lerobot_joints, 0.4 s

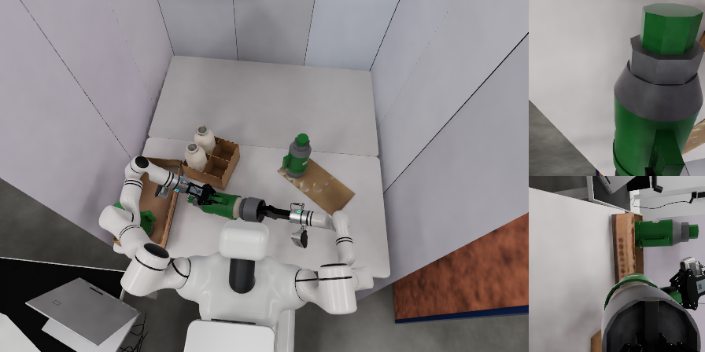R joints 14 111 -95 -67 -80 -71 -9, 318 -18 173, 19 92 -33, 7 33 94, 13. L joints -34 -87 92 47 -99 -93 -69, 340 162 193, -4 -77 -63, 98 -17 14, 16. Camera -128 -49 1354, 46 2 -89, 9 -100 2
{"right_j1.pos": 14.1, "right_j2.pos": 110.8, "right_j3.pos": -94.6, "right_j4.pos": -66.8, "right_j5.pos": -80.2, "right_j6.pos": -71.4, "right_j7.pos": -8.6, "right_grip.pos": 20, "left_j1.pos": -34.0, "left_j2.pos": -86.8, "left_j3.pos": 91.7, "left_j4.pos": 47.0, "left_j5.pos": -98.7, "left_j6.pos": -92.8, "left_j7.pos": -69.1, "left_grip.pos": 25}

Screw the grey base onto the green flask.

{"right_j1.pos": 17.1, "right_j2.pos": 115.0, "right_j3.pos": -92.4, "right_j4.pos": -56.1, "right_j5.pos": -76.4, "right_j6.pos": -73.3, "right_j7.pos": -18.1, "right_grip.pos": 0, "left_j1.pos": -34.6, "left_j2.pos": -86.8, "left_j3.pos": 88.8, "left_j4.pos": 45.9, "left_j5.pos": -97.9, "left_j6.pos": -95.2, "left_j7.pos": -68.8, "left_grip.pos": 0}
